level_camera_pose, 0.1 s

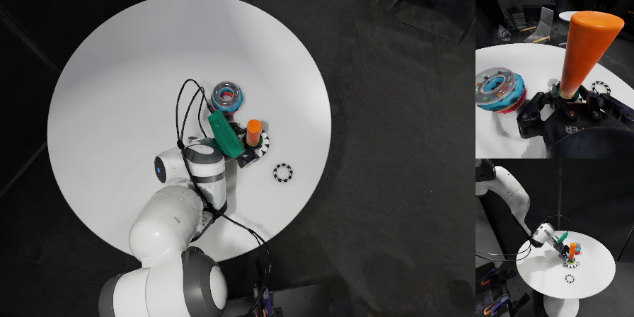R 37 1232 336, 70 59 40, 51 -1 -86, 61. Camera 1294, -1 98 22, 100 1 0
R509808334570559540551499414061

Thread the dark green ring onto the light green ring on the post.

R509810336570557543552500415021
